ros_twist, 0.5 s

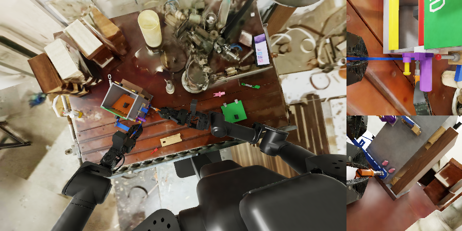R 339 213 30, 49 85 -18, 54 -46 -70, 15. L 279 349 36, 46 -39 -80, -65 -76 0, 5. Camera 288 136 700, 1 1 -100, -25 -97 -1

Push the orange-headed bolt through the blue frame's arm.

right_twist: {linear: {x: 0.005, y: 0.005, z: 0.000}, angular: {x: -0.01, y: 0.02, z: 0.00}}
right_gripper: {position: 0.000}
left_twist: {linear: {x: 0.000, y: 0.000, z: 0.000}, angular: {x: 0.00, y: 0.00, z: 0.00}}
left_gripper: {position: 0.000}
